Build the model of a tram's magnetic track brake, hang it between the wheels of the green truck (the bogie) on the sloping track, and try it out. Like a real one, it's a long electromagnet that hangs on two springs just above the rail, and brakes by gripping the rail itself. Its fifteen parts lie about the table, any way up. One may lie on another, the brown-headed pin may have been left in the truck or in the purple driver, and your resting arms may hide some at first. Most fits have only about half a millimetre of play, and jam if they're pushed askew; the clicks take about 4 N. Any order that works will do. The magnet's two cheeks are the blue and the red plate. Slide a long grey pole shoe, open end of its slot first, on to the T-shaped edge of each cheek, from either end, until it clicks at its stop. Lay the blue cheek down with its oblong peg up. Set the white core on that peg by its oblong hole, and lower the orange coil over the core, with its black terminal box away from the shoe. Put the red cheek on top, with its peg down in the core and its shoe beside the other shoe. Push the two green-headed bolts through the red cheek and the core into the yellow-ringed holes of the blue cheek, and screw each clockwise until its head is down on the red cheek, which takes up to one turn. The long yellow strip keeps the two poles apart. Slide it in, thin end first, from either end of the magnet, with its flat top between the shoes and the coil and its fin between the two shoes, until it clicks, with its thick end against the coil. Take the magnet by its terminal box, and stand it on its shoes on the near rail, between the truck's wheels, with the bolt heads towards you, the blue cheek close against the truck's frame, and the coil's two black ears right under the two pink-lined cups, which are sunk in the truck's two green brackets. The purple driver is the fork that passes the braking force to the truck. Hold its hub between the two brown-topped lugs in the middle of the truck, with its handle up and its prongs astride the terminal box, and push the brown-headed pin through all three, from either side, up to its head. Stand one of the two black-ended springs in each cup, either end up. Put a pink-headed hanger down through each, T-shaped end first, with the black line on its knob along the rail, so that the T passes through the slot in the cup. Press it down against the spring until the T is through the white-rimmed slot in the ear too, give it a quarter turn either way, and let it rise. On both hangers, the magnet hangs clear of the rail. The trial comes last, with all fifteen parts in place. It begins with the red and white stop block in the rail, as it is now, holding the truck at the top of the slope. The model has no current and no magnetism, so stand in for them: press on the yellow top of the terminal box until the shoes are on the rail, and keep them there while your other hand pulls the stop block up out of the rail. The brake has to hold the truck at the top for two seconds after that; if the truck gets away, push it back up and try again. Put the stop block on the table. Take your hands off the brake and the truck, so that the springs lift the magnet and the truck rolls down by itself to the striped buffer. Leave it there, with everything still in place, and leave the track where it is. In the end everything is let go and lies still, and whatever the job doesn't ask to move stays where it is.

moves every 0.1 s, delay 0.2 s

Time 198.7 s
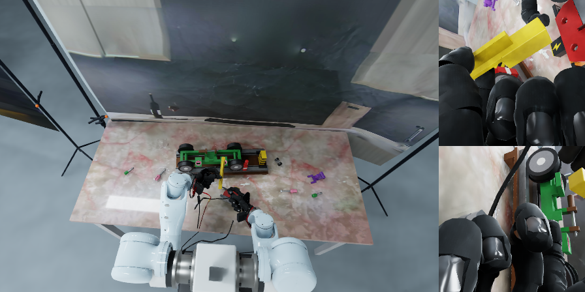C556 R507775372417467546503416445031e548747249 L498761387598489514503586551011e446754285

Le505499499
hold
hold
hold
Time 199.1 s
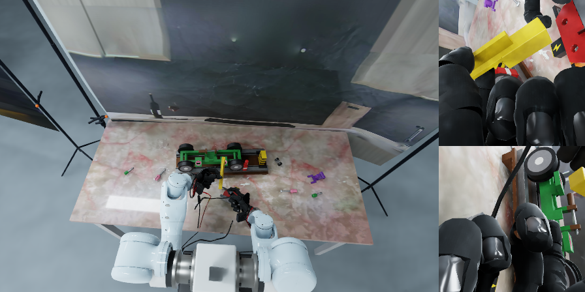C556 R507775372419466547504416446031e547747248 L498761387598488514503586551011e448754285

hold
R497498502
R494496504499501499500
R488493506
R485491507500501499500
R490493505
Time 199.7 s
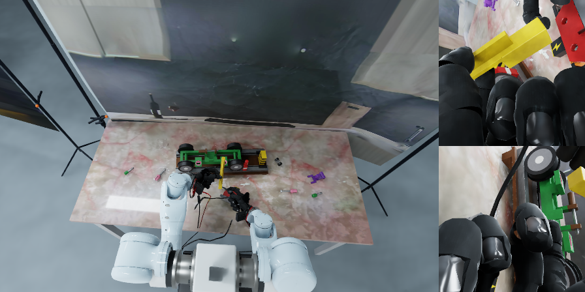C556 R506774373419467548503415447031e546747249 L498761387598489514503586551011e448754285

R491494504
R491496505
R490496505
R493497504
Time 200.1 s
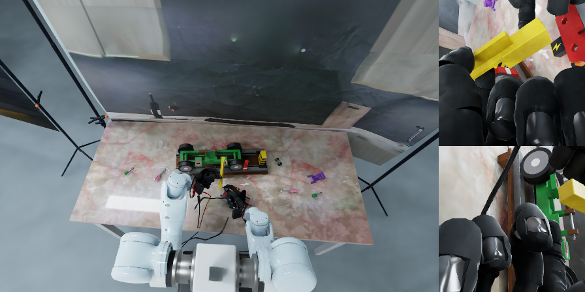C556 R502772375419468549502415447031e543748250 L498761387598489514503586551011e448754285

R493498504
R493498504
R493498504
R495499503
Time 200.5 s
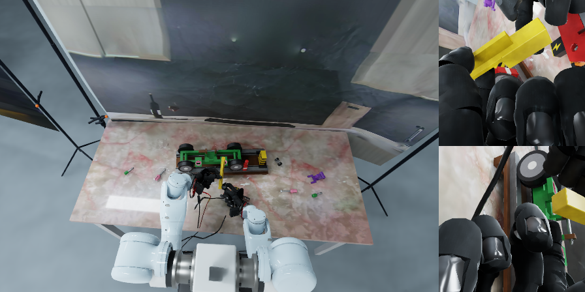C556 R499770377419467549502415447031e542748252 L498761387598489514503586551011e448754285

R496499502
R498500501
hold
R499500500500501499469
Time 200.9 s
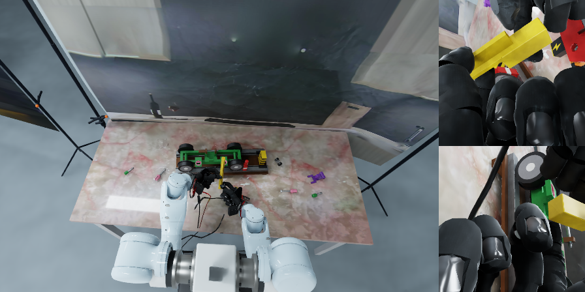C556 R497770378419467549502415447031e541749253 L498761387598489514503586551011e448754285

R499500500500501499469
R498500500499500500489
R499500500499499500489
R499500500500499500489
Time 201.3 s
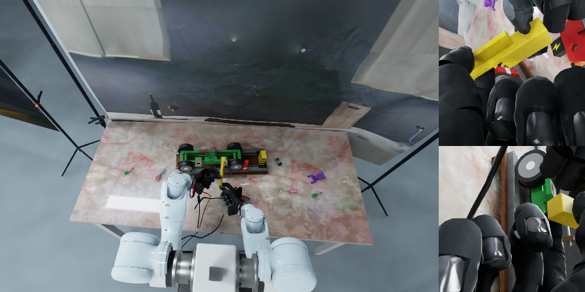C556 R497770378419468550501415447014e541749252 L498761387598489514503586551011e448754285

hold
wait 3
L500500499500500500523
L500500499500500500523
L500500500500500500514
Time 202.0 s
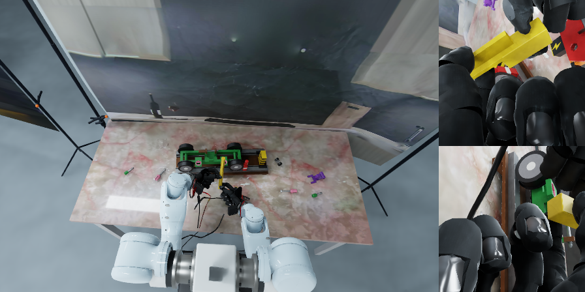C556 R497770378419468549501415447013e541749253 L498761387598489514503586551013e448754285

hold
hold
hold
hold
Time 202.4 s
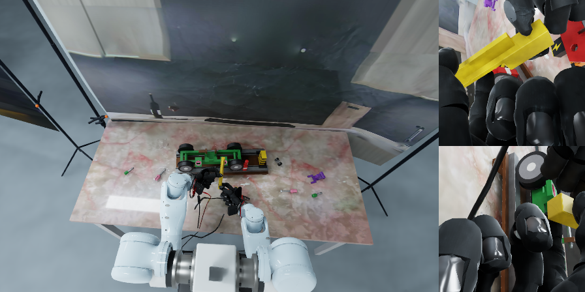C556 R497770378419468549501415447013e541749253 L498761387598489514503586551029e448754285

L494501499
L488502498
L481503497
L480503497
L482503498
L485503498
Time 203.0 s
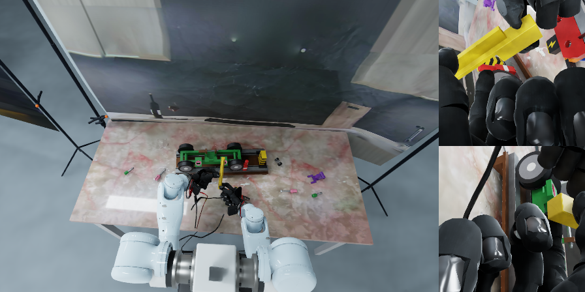C556 R497770378419468549501415447013e541749253 L495761386598488513503586551029e446754284

L488502498
L492501499
L493501499
L492501498
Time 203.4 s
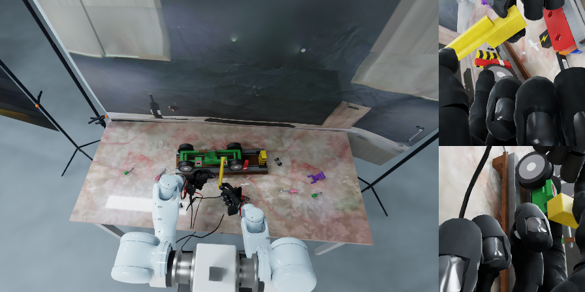C556 R497770378419468549501415447013e541749253 L489762386598488514503586551029e443754283

L491502498
L491501499
L493501499
L496501499
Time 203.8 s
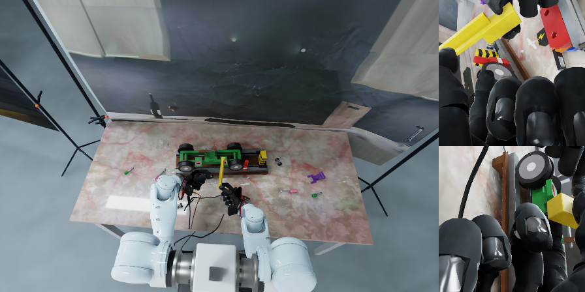C556 R497770378419468549501415447013e541749253 L486763385598488514503586551029e442754283

L498501499
hold
hold
hold
hold
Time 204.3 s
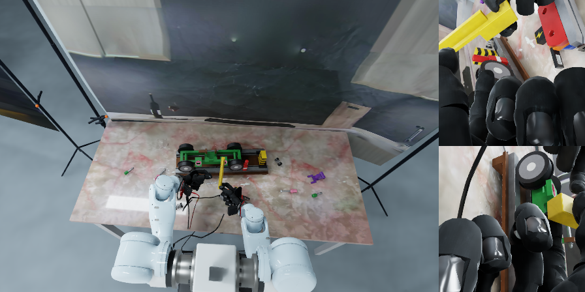C556 R497770378419468549501415447013e541749253 L485763385598488514503586551029e441754283

hold
R508504497502499495490
R516507495503497490490
R528512491504494483490
R535514489506492479490
R542517488507491476490
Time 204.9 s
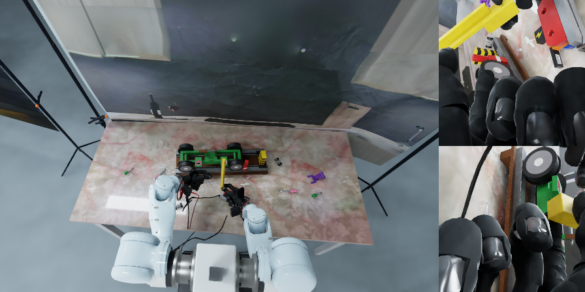C556 R501772376414476545494417445013e547749252 L485763385598489514503586551029e441754283

R543518487507491474490
R545518487508491473490
R544517486508490473490
R544518486507490473490
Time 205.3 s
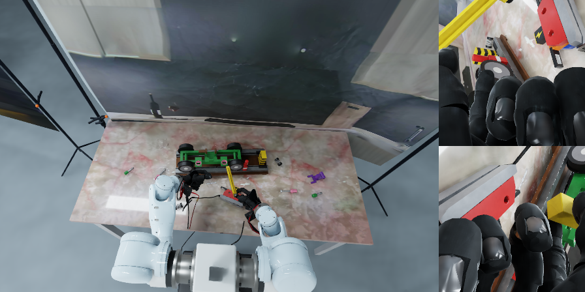C556 R516778372406501534476427436013e563746250 L485763385598489514503586551029e441754283

R543518487507491474490
R544519487507491474490
R544519486507490474490e534474495
R544519485507491473490e532473495
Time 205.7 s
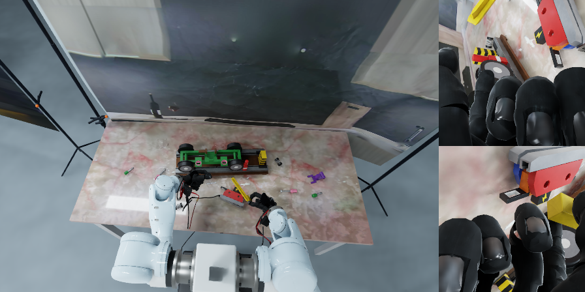C556 R536786365411540521460450423013e580738247 L485763385598489514503586551029e441754283

R544520485507491473490
R543519484506490474490
R545520484506491474490
R536522487505493479490
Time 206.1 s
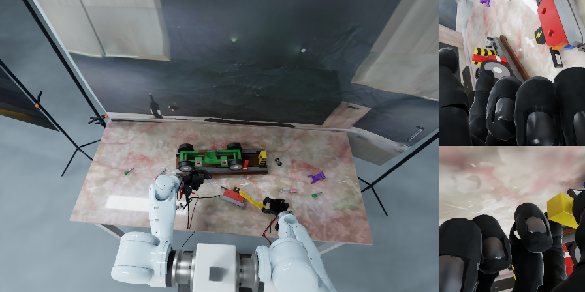C556 R554793359431570516457476413013e592728246 L485763385598489514503586551029e441754283

R527525489503495484490
R514523493501497492490
R505521496
R501511499
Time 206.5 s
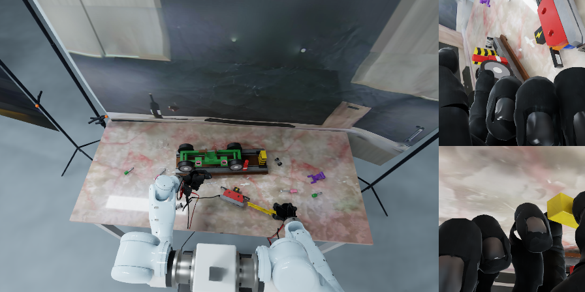C556 R567802355451586515461494408013e597722245 L485763385598489514503586551029e441754283

R500504499
hold
hold
L503503500504503502470
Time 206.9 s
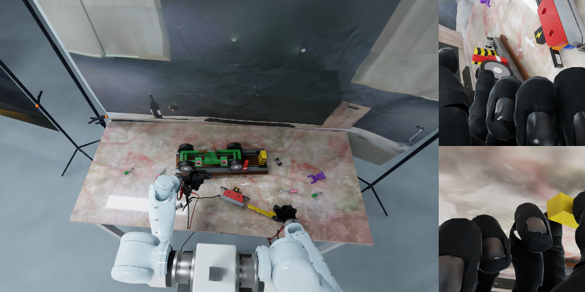C556 R567805354452586515461494408013e596724246 L485763385598489514503586551029e441754283

L506506499507506505470
L510511498511510509500
L514514498515513511500
L516516497516515512500
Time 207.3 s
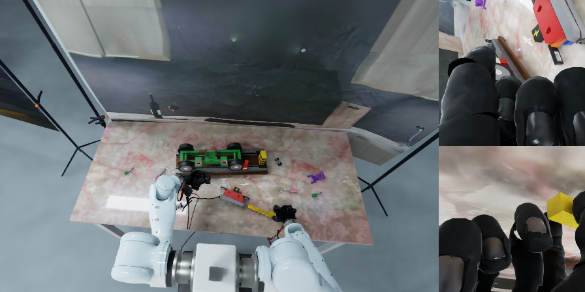C556 R567805354452586515461494408013e596724246 L486764385600493507502581558000e440754283

L517517496517516513500
L517517496518516514500
L518518496517516514500
L518517496517517513500
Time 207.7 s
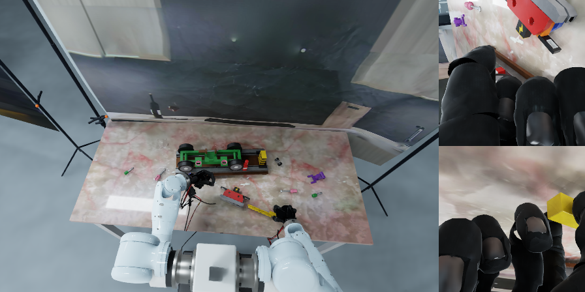C556 R567806354452586515461494408013e596724246 L492771383598512485504564577000e435754286

L518517496518517513500
L518517496518516514500
L518517496518516514500
L518516496518517513500
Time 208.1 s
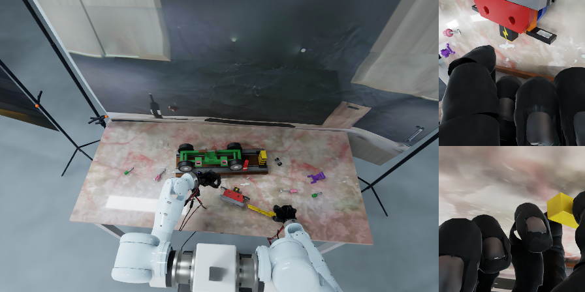C556 R567806354452586515461494408013e596724246 L499778382588537470513543589000e431754289

L518517495517517513500
L518517495518516513500
L519516495518516513500
L519517494517517514500
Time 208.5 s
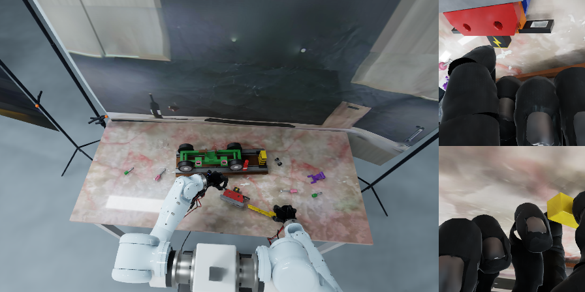C556 R567806354452586515461494408013e596724246 L504784380572559464527524593000e428753293

L519517495517517514500
L515519496514514510500
L512521496511511508500
L505521497505505505500
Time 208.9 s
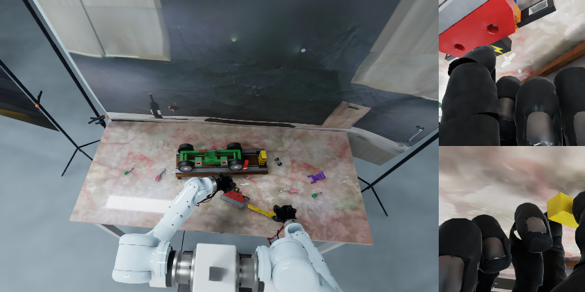C556 R567806354452586515461494408013e596724246 L512792379549582470548504588000e426752298

L504518497
L501511500
L501503500
L502499501
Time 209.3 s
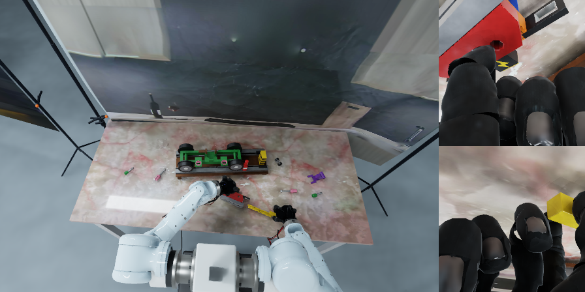C556 R567806354452586515461494408013e596724246 L514799377542587473554501584000e426751299

L502499501
L502499501
L502499501
hold
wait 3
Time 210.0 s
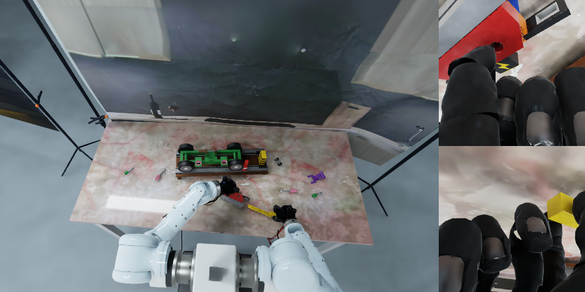C556 R567806354452586515461494408013e596724246 L514799378542587473553501585000e426751299

L500502500
L500505500
L500506500
L500506500
L499506499
L498506498
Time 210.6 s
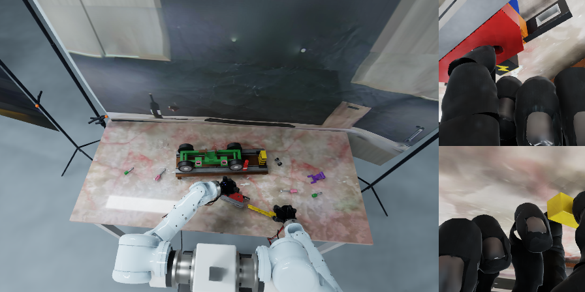C556 R567806354452586515461494408013e596724246 L515800378542586473553500585000e426751300

L498506498
L498507498
L498507497
L497507497
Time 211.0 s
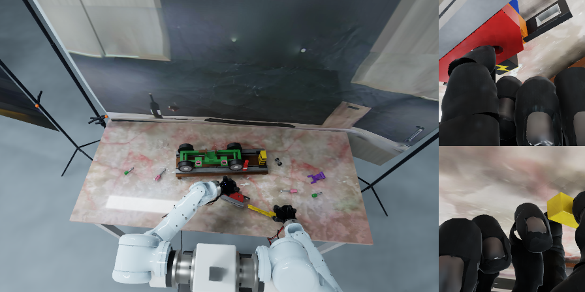C556 R567806354452586515461494408013e596724246 L515801378543586474553499585000e426751300

L497507497
L497507497
L497507497
L497507497
L497507497
L497507497
L497506497
L497506497
L497506497
L497506497
L497506497
L497506497
R498501501 L497506497
R495502501500501500490 L497506497
R493503501 L497506497
R492503501500502500490 L497506497
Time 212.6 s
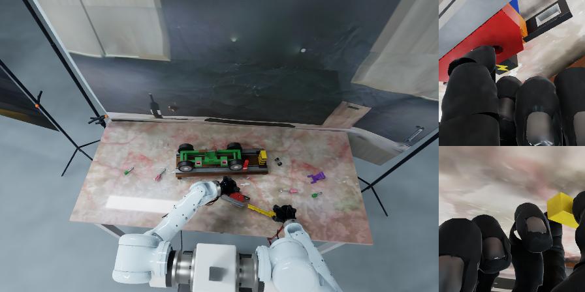C556 R567806355452586515461494408013e596724246 L515801379543586474553499585000e426751300

R493501502 L497506497
R492500501 L497506497
R493499502 L497506497
R492500502 L497506497
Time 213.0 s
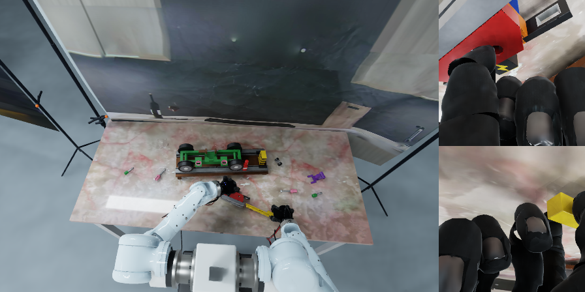C556 R565807355452587516459494409013e594726246 L515801379543586474553499585000e426751300

R492500501 L497506497
R492500499 L497506497
R495499498 L497506497
R495499500 L497506497
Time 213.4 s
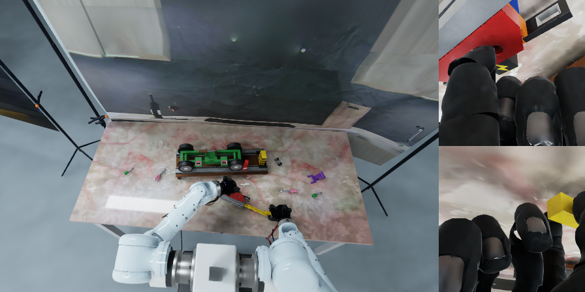C556 R562807356453587516459494409013e593727246 L515801379543586474553499585000e426751300

R495500501 L497507497
R494500502 L497507497
R494500502 L497507497
R493500502 L497507497
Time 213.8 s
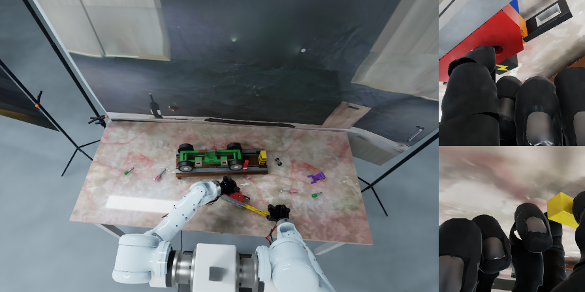C556 R560807356453587516459494409013e593728246 L515801379543586474553499585000e426751300

R493500502 L497507497
R493499502 L497507497
R494499502 L497506497
R494500503 L497506497
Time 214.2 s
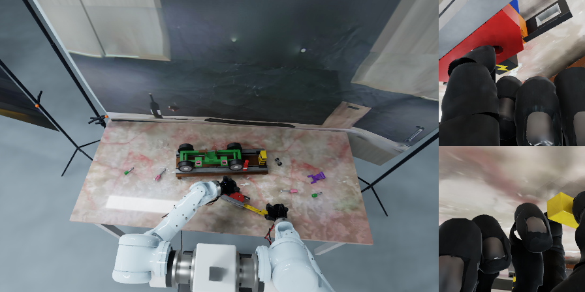C556 R558807357453587516459494409013e592729247 L515801379543586474553499585000e426751300

R494500503 L497506497
R494500502 L497506497
R494500502 L497506497
R494500503 L497506497
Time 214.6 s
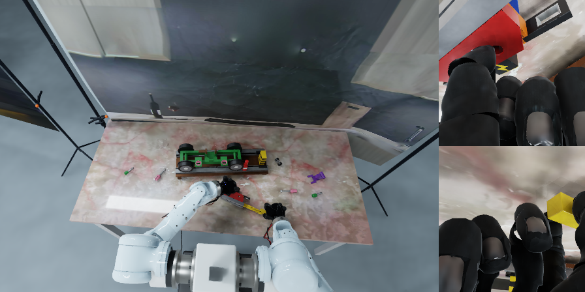C556 R555807358452587516459494409013e591730248 L515801379543586474553499585000e426751300

R494499503 L497506497
R496499502 L497506497
R498499501 L497506497
L497506497
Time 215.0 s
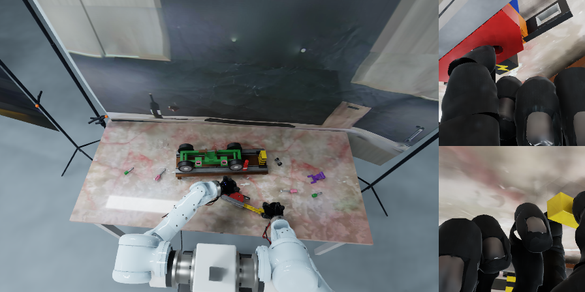C556 R553807359452587516459494409013e590732249 L515801379543586474553499585000e426751300

L497506497
L497507497
L497507497
L497507497
L497507497
L497507497
L497506497
R495500502 L497506496
R491500504 L497506497
R485500506 L497507497
R482500507 L497507497
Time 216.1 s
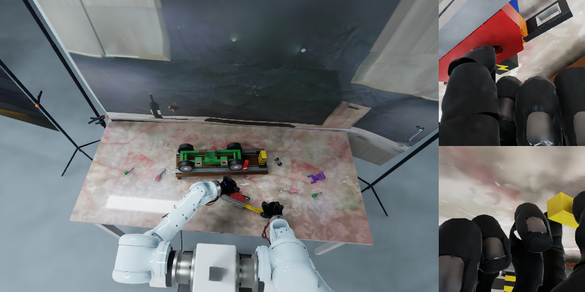C556 R552807360453587516459494409013e590733249 L515801379543586474553499585000e426751300

R480501507 L497507496
R481501507 L497507496
R482501506 L497507497
R483501506 L497507497
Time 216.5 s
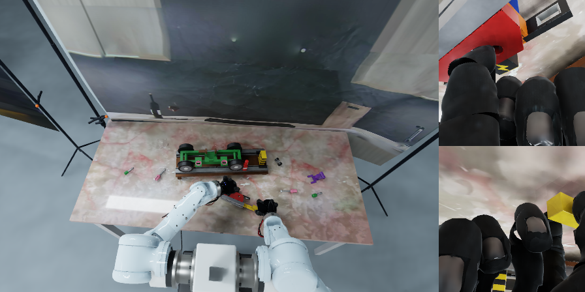C556 R545806363453587516459495409013e587736252 L515801379543586474553499585000e426751300

R486501505 L497507496
R489501504 L497507496
R495501502500500501516 L497507496
R498501500500500501516 L497507496
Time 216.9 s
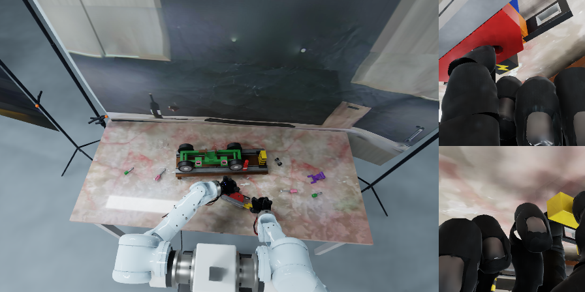C556 R539806365452586516459494409013e584739255 L515801379543586474553499585000e426751300

R500501500500500500510 L497507496
L497507497
L497508497
R501502499 L497508496
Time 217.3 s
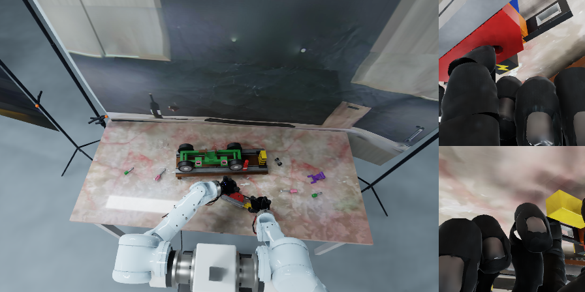C556 R538806366452586517459495409023e583740255 L515801379543586474553499585000e426751300

R501502499 L496507496
R506501496 L496507496
R511501494 L496507496
R514501494 L496507496
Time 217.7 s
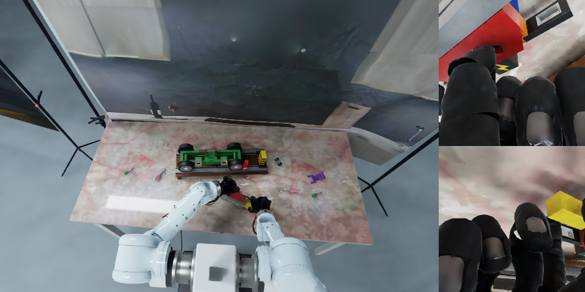C556 R538807366452586516459494409024e583740255 L515801379544586474553499585000e426751300

R514500495 L496506496
R508500497500499500475 L496506496
R503500499500499500475 L496507496
L496508496
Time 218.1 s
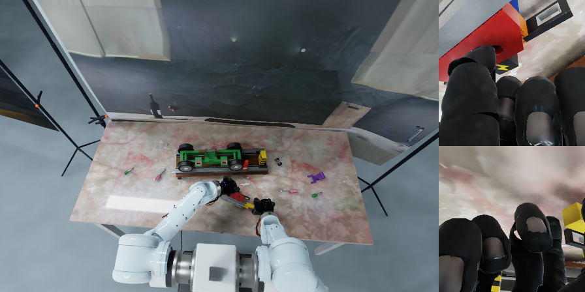C556 R542807363452586516459494409024e586738253 L515801379544586474553499585000e426751300

L496509496
L496509496
R497500501 L496509496
R494500503 L496509496
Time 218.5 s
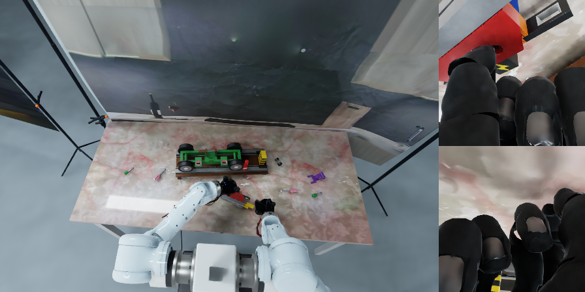C556 R543807363452586516460494409000e586737253 L515801379544586474553498585000e426751300

R491500503 L496508496
R491500503 L496508496
R491500503 L496508496
R490500503 L496507496
